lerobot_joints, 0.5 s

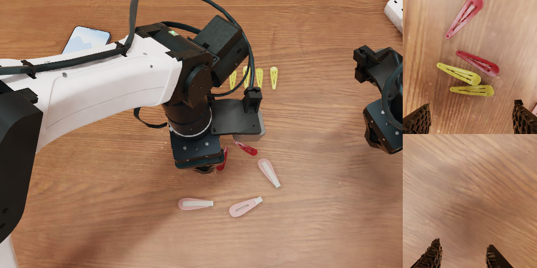R joints 1 91 62 -56 -6 -28, 299 -231 93, 12 9 -99, 51 -86 -1, 36. L joints -35 110 73 -48 1 42, 286 34 43, 4 -7 -100, -98 -20 -3, 64. Camera -6 -24 699, 44 8 -90, 7 -100 -6
{"right_j1.pos": 1.0, "right_j2.pos": 91.1, "right_j3.pos": 62.4, "right_j4.pos": -56.4, "right_j5.pos": -5.6, "right_j6.pos": -28.1, "right_grip.pos": 38, "left_j1.pos": -34.8, "left_j2.pos": 109.9, "left_j3.pos": 72.8, "left_j4.pos": -48.1, "left_j5.pos": 1.3, "left_j6.pos": 42.0, "left_grip.pos": 67}

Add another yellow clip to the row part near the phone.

{"right_j1.pos": 1.1, "right_j2.pos": 91.0, "right_j3.pos": 63.2, "right_j4.pos": -56.3, "right_j5.pos": -5.3, "right_j6.pos": -28.3, "right_grip.pos": 38, "left_j1.pos": -34.8, "left_j2.pos": 109.9, "left_j3.pos": 72.8, "left_j4.pos": -48.1, "left_j5.pos": 1.3, "left_j6.pos": 42.0, "left_grip.pos": 67}
